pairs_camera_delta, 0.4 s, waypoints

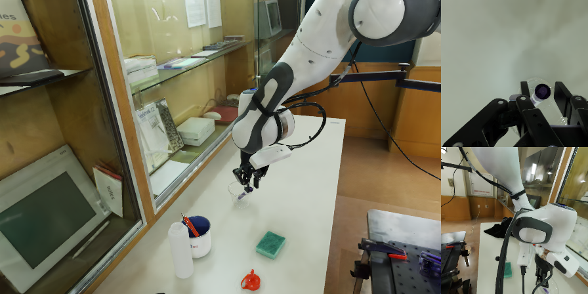R 107 137 977, 4 87 49, -86 28 -42, 34. Camera 674, -6 -89 -45

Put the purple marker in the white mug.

position x=-7 y=+8 z=+13 rotation rx=+0.3 ry=-1.4 rz=+0.5 grip=-1
